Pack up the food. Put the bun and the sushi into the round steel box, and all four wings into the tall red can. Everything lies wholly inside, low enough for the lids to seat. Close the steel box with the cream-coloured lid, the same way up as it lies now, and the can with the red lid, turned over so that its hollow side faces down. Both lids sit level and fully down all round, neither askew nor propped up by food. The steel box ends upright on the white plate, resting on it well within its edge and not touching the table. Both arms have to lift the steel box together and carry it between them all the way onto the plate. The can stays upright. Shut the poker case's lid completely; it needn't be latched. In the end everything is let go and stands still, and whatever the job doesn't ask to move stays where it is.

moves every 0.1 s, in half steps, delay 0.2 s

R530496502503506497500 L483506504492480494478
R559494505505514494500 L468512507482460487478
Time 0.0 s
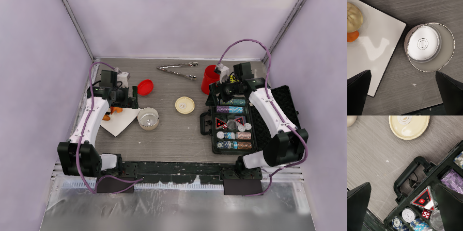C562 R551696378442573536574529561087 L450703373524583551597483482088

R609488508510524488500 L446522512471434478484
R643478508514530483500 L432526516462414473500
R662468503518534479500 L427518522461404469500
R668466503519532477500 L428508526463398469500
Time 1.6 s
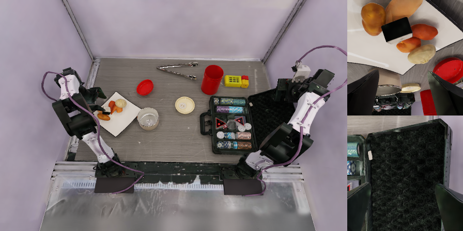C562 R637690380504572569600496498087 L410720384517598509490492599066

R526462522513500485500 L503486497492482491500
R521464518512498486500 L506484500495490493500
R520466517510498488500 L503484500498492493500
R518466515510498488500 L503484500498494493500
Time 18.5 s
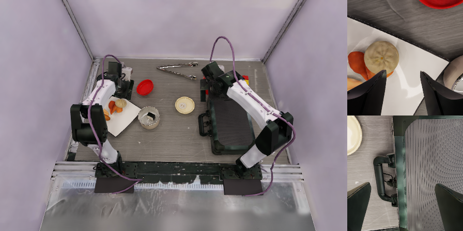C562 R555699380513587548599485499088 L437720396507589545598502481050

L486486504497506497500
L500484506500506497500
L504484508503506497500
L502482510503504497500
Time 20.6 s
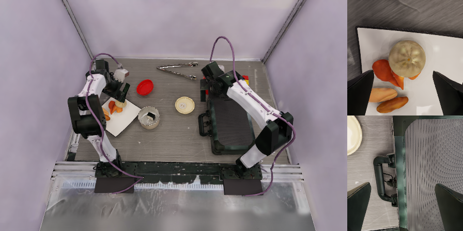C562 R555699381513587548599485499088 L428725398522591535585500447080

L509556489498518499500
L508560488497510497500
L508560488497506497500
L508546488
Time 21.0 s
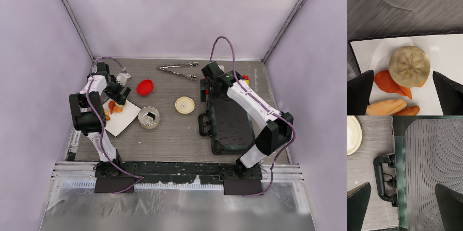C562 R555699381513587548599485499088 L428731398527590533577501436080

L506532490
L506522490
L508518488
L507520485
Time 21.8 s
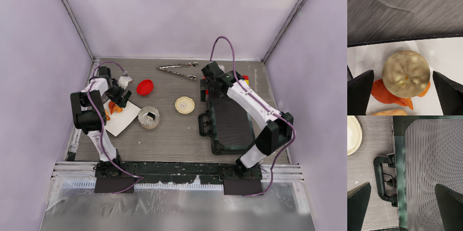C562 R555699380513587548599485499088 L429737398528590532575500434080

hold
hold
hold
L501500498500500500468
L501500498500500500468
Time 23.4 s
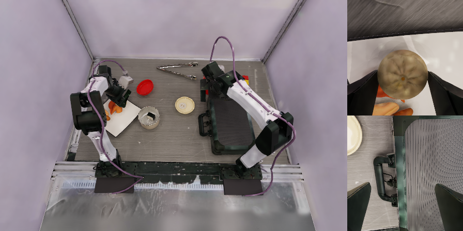C562 R555699380513587548599485499088 L432732395529591529576496435064

L635446412496466507490
L616460399498458506490
L604462399502454504490
L578464414507454501490
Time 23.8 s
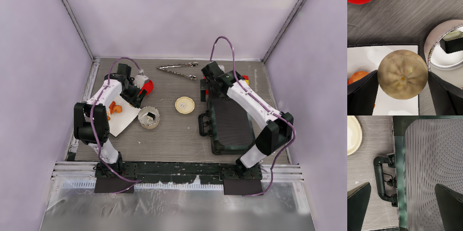C562 R555699380513587548599485499088 L455721385527592530578498438064

L559466437511458499490
L523476470510464501490
L502484494509474502490
L491486511507480504490
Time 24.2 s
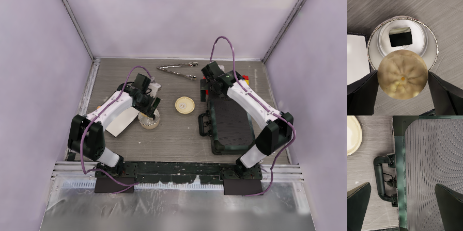C562 R555699380513587548599485499088 L471718370524592532585497448064

L491488511507486504490
L492488509507490504490
L492488509507494504490
L495488509509496502490
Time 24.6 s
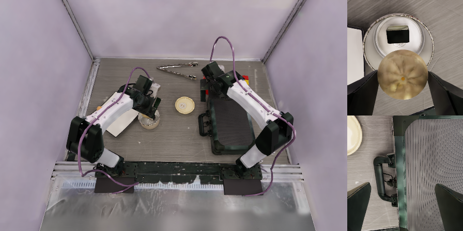C562 R555699380513587548599485499088 L471718369521592534589497455064

L498488506507498501490
L500488506506500500490
L502492504
L505496504
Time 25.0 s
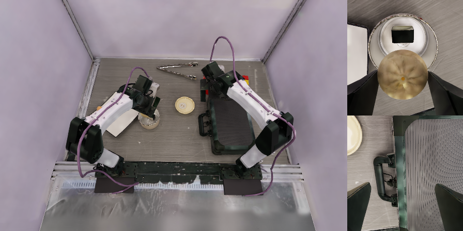C562 R555699380513587548599486499088 L470717370518591537590499457064

L505498504
L505498504
L503498503
L503498503
L503498503
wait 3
L486508470474500515490
L469518440447500529490
L468522439432500537490
L469528440425500539490
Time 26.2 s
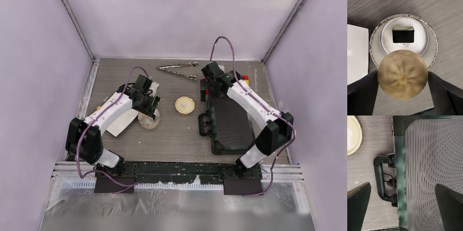C562 R555699380513587548599486499088 L470716370517592535590499457064

L473524451429500537490
L478514461436500532490
L492516485450500526490
L500522506460498519490
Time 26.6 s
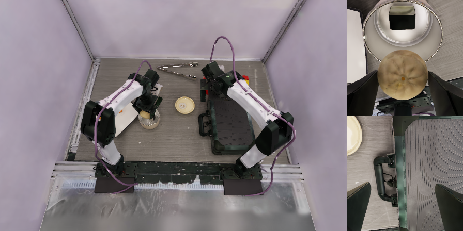C562 R555699380513587548599486499088 L469719368503600508590500457064

L499518502473498514490
L491510489480500512490
L484500473484500510490
L484496473485498508490
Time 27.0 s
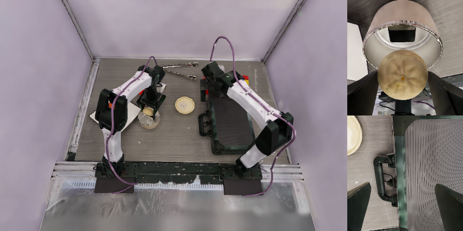C562 R555699380513587548599486499088 L472722372497600495590501457064

L484498476486498507490
L485498477488498505490
L487498481489500507490
L490500487492500504490
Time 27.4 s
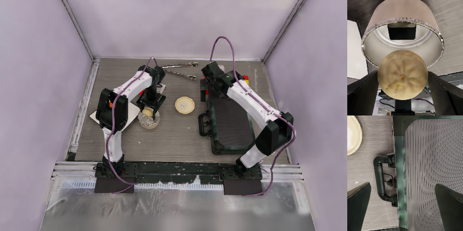C562 R555699380513587548599486499088 L471722371495600493590501457064

L494502492495500503490
L495504496
hold
hold
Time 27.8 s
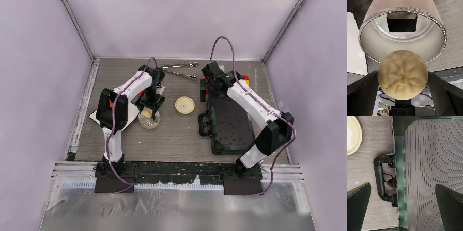C562 R555699380513587548599486499088 L470721369493599489590501457064

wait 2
L505518512505500497490
L510536522510500495490
L507550519508500496490
L504560508
L500556503
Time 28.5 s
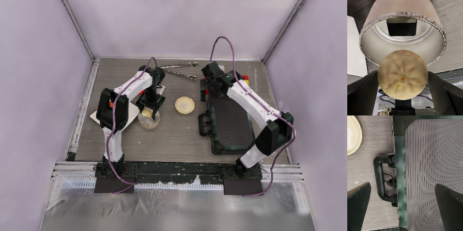C562 R555699380513587548599486499088 L470723370494599491590501456064

L502548504
L502542507
L502546504
L500552497501500498490
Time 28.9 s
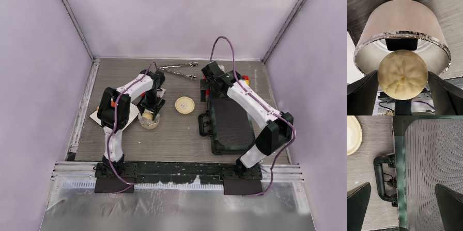C562 R555699380513587548599486499088 L470729370494599490590501456064

L496560492498500499490
L498556499
L505550512505500497490
L511542525511500493490
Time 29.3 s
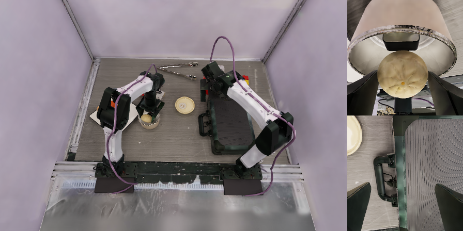C562 R555699380513587548599486499088 L468730366492599486590501456064

L507522516508500496490
L502514507
L502514507
L502512507
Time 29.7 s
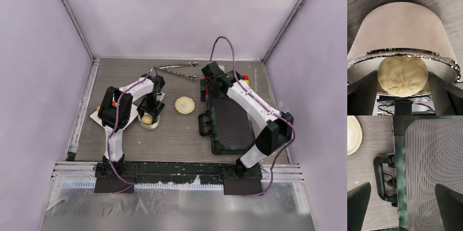C562 R555699380513587548599486499088 L469735368493599487590501456064

L504512508
L504512508
L504512508
L504512508
L504512508
L504510508
L504510508
L504510508
L504510508505500497514
L504510508505500497505
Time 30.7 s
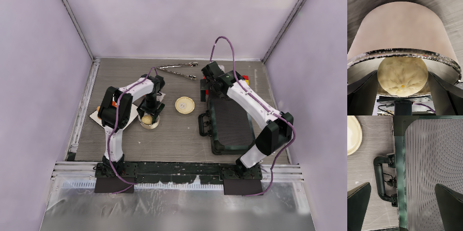C562 R555699380513587548599486499088 L469735368493599487590501456064

L505508510
L502498504501500498495
L498494496
L497494495
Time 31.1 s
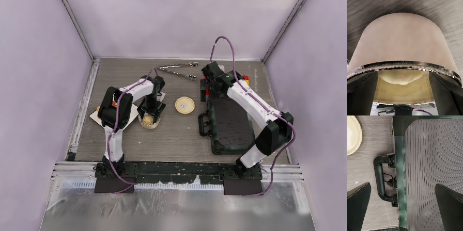C562 R555699380513587548599486499088 L470737369495599491590501456069

L495494493
L497470495
L497448497
L497418497
L496394502502498501500
L462394507507480504500
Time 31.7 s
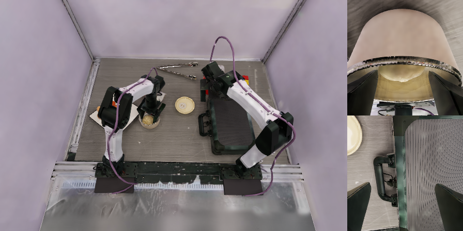C562 R555699380513587548599486499088 L470735369494599490590501456068

L427400509510464506500
L383422514516442509500
L359442525524426512500
L351464528527418515500
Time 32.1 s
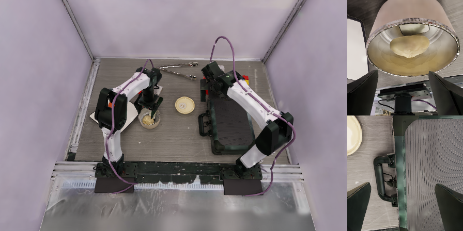C562 R555699380513587548599486499088 L465724372495600492593502463068

L351482528527416515500
L354498534528416516500
L356508540531416516500
L356514543533416517490
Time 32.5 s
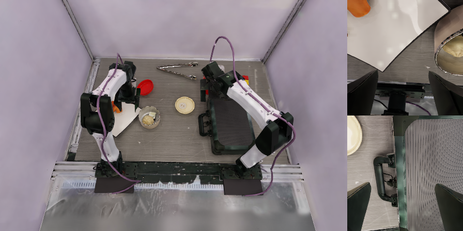C562 R555699380513587548599486499088 L442720376491600499600509503068

L358518547534416518490
L362524548534418518493
L365534548534420518500
L390540540527434515500
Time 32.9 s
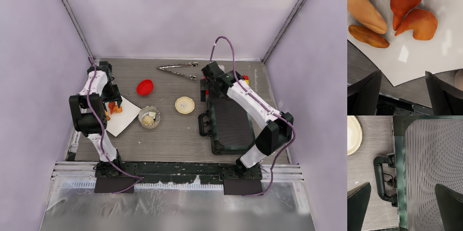C562 R555699380513587548599486499088 L420723381483598505589513544059

L411542534521446512500
L447530526514466509500
L473516519509480508500
L487506512506488508500
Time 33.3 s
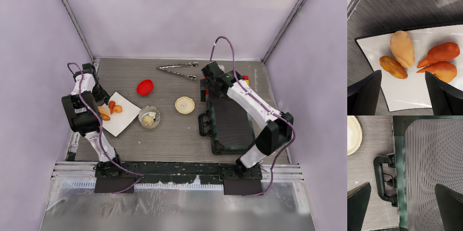C562 R555699380513587548599486499088 L404729386476596510570510571059

L492504506503492505500
L493504505502492504500
L496504502502494504500
L494504500500494503500
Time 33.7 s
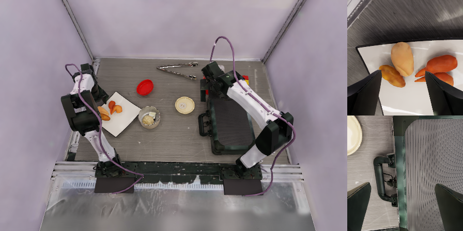C562 R555699380513587548599486499088 L402729387474596512567509574059

L497504500
hold
hold
hold
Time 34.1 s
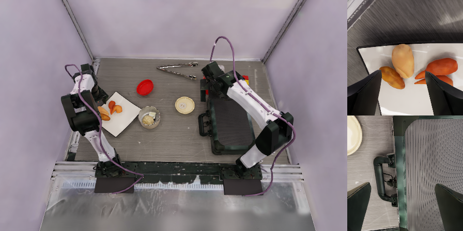C562 R555699380513587548599486499088 L401730387472595511564510576059

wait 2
L498514496502498501495
L495528490502496501495
L495540490
L494542495
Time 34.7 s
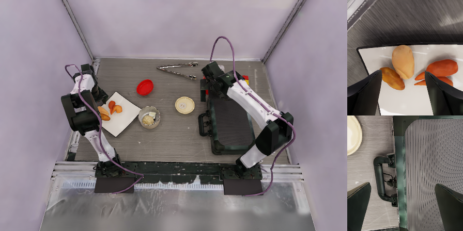C562 R555699380513587548599486499088 L401731387472595511564510576056

L492540504
L492542504
L493530502
L493516502
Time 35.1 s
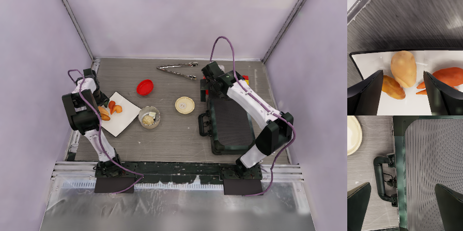C562 R555699380513587548599486499088 L401737386472595510563511577054

L492504504
L493502502
L493502502
L493502502
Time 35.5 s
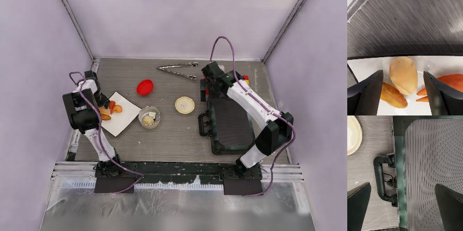C562 R555699380513587548599486499088 L401740386472595510563511577054

L494502500
L496500499
hold
hold
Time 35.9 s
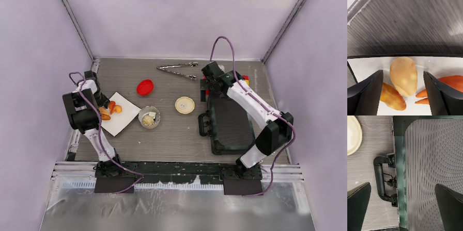C562 R555699380513587548599486499088 L401740386471595511563510577054

hold
hold
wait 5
L500500497498500499463
L501500498498500499463
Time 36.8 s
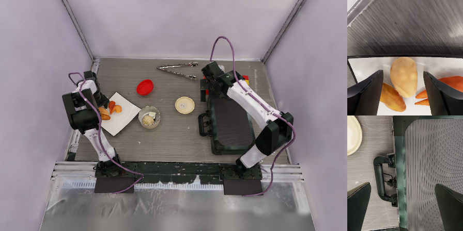C562 R555699380513587548599486499088 L400740387471595512562510577054

L503500500498500499474
L507500501498502499482
L504500501498502499482
L504500501500502500482
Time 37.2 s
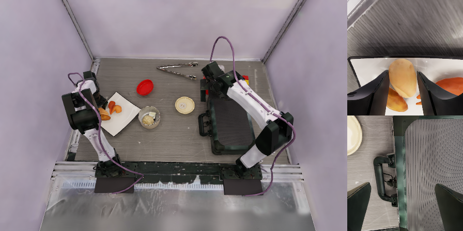C562 R555699380513587548599486499088 L400740386471595511562510578036

R473498498500504513463 L504476501
R447496495501506527463 L504452501
R401490490503510549473 L520428498498500496490
R363484486504514569500 L534408500499498492490
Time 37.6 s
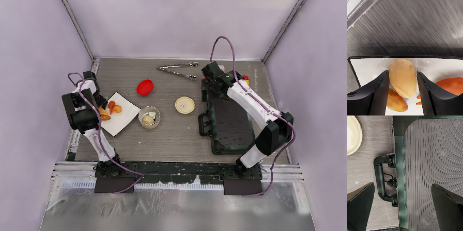C562 R555699380513587548599487498065 L400740386471595511562510578036

R331478483506516586500 L575404498497490482490
R318474483507520595500 L615410495496484471490
R317474481505522599500 L652422487491482461490
R315474483504522600500 L670432479486478454490
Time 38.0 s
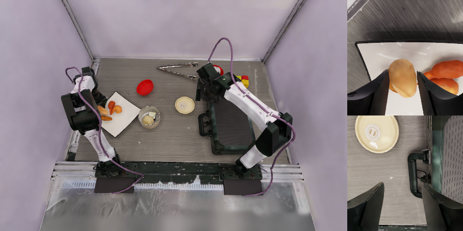C562 R538698378492586550599513493051 L404732385475597505560511579036

R316470486504520600500 L671432474486474452490
R319464491504520600500 L671430474486470452490
R344458496506518589500 L672430473484470450490
R369452500505516578500 L674428474484470450490
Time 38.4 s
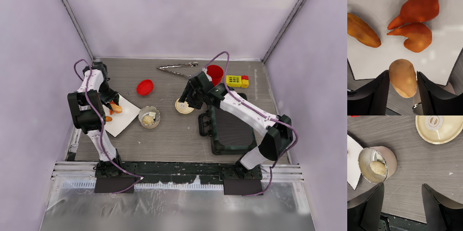C562 R515699374464576554585551484051 L426725383493600497556506582036

R412456505505510556500 L673426476484470450490
R447468507503506537500 L673424476483468449490
R469484505502502523500 L671422477484468450490
R479496500500500513500 L670420479486468449490
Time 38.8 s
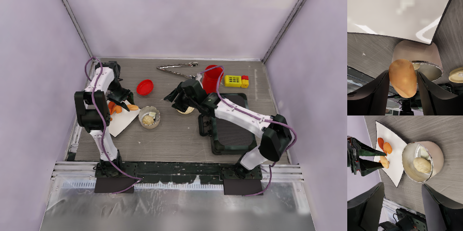C562 R498695374447561559564575480051 L449719379514598488548504588036

R483504496498498509500 L645424484488472456490
R485506496498498506500 L621430487490476460490
R487506494 L579446493495482472490
R490508494 L548458499498488480490
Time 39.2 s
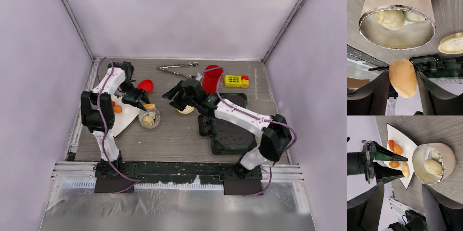C562 R496693375445557561558579480051 L471713376534593483538503592036

R493508496 L530464502502492486490
R497510497 L521466500505496488490
R500510500 L518468500505498488490
R500508500 L518468500506498490490
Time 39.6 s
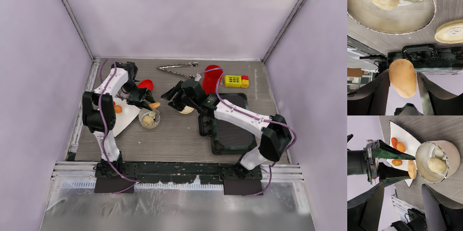C562 R495693374443556560557580480051 L477711376540590482533504594036

L516472500505500491490
L513480500504500495490
L509490502
L504496501
